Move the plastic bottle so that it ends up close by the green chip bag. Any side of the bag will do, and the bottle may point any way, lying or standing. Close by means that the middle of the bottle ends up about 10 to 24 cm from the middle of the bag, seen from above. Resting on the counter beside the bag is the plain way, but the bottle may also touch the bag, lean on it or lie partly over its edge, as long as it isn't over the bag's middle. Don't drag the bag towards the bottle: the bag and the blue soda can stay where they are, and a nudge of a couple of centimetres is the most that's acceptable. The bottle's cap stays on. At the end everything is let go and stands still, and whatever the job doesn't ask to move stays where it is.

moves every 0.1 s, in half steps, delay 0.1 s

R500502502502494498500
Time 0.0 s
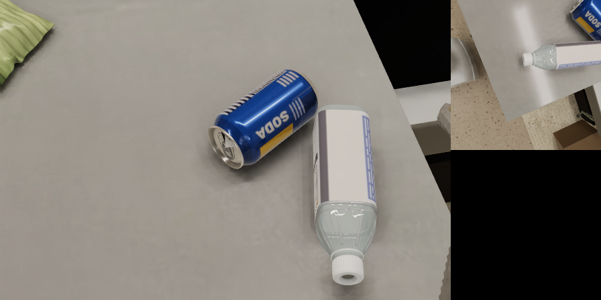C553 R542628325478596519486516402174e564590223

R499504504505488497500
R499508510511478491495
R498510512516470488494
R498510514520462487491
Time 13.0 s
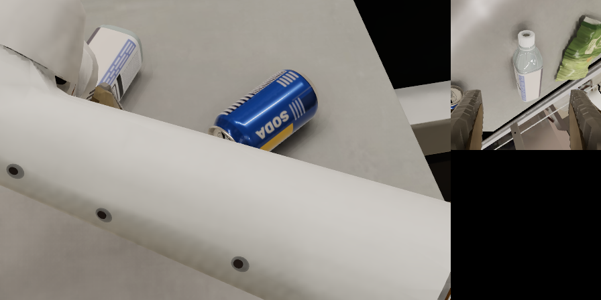C553 R463633364492581558586535462099e538593264

hold
hold
hold
hold
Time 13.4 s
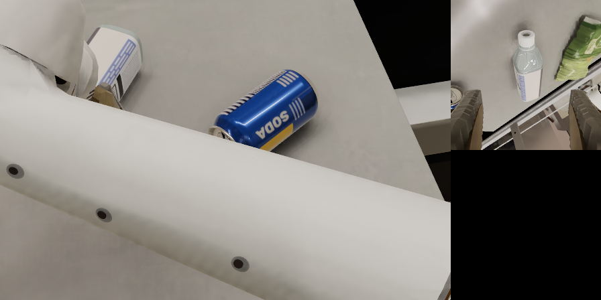C553 R463633364492581558586535462099e538593264

hold
hold
hold
hold
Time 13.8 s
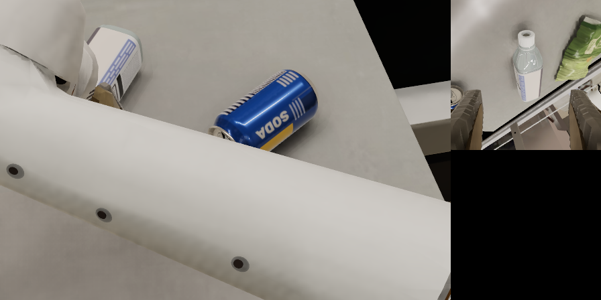C553 R463633364492581558586535462099e538593264

done
